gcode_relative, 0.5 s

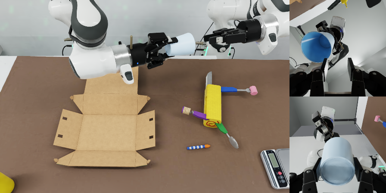R 458 61 364, -35 94 -5, -1 -6 -100, 61. L 460 178 402, 24 -97 -6, 85 18 49, 40. Camera 1064 -33 896, -59 -1 -81, -1 100 0

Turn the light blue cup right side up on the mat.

T1 G91 G1 X1.1 Y-0.6 Z0.4 A0.3 B-0.1 C0.0 S20.6
T2 G91 G1 X0.0 Y0.0 Z0.0 A0.0 B0.0 C0.0 S40.2
